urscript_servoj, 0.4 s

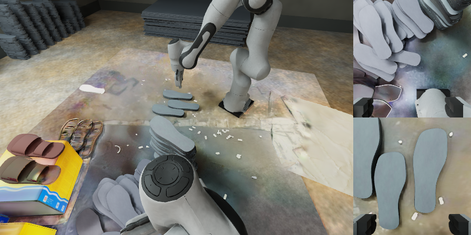R joints -18 -2 -40 -152 -3 140 42, 389 -448 159, -16 -2 -99, 14 -99 -1, 77. L joints 13 -69 14 -169 14 99 61, 201 386 342, -1 3 -100, -79 -61 -1, 78. Camera 169 457 832, 18 -64 -74, -96 -27 0
servoj([-0.3089, -0.0356, -0.7006, -2.6454, -0.0462, 2.4497, 0.7282]) # right
rq_move(3) # right
servoj([0.2327, -1.2044, 0.2460, -2.9527, 0.2505, 1.7268, 1.0596]) # left
rq_move(0) # left

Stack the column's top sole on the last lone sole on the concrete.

servoj([-0.2784, -0.1459, -0.6435, -2.6012, -0.1169, 2.3043, 0.8767]) # right
rq_move(1) # right
